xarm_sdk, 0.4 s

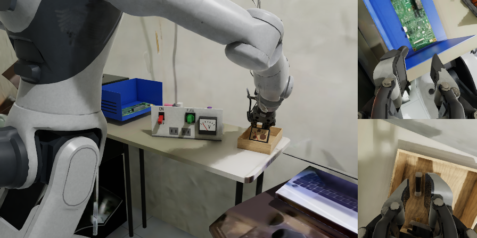R 531 -326 32, 45 35 -83, 39 -90 -17, 20. L 302 290 195, 48 -38 -79, -38 -90 20, 28. Camera -517 -756 445, 75 58 -32, 61 -79 0
right.set_servo_cartesian([531.0, -325.5, 32.0, -168.4, -32.6, 17.1])
right.set_gripper_position(139)
left.set_servo_cartesian([302.3, 289.5, 195.1, 165.5, -35.3, -14.0])
left.set_gripper_position(194)

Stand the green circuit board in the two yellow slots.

right.set_servo_cartesian([522.8, -330.7, 56.2, -168.4, -32.6, 17.0])
right.set_gripper_position(143)
left.set_servo_cartesian([317.0, 279.3, 181.1, 167.6, -34.8, -11.7])
left.set_gripper_position(350)
